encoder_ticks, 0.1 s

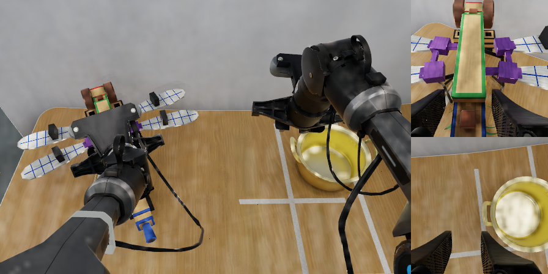R joints 8 85 -71 -6 62 18, 332 -121 192, 36 -3 -93, -10 -99 -1, 31. L joints -3 70 -31 80 20 -97, 323 225 134, 70 32 -64, 43 -90 1, 50. Camera -51 43 661, 60 0 -80, 0 -100 0
2137,3011,1242,1975,2755,2252,31,2014,2848,1695,2959,2279,942,50

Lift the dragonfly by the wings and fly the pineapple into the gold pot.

2178,3025,1249,1918,2715,2316,32,2004,2789,1666,2736,2332,1174,49
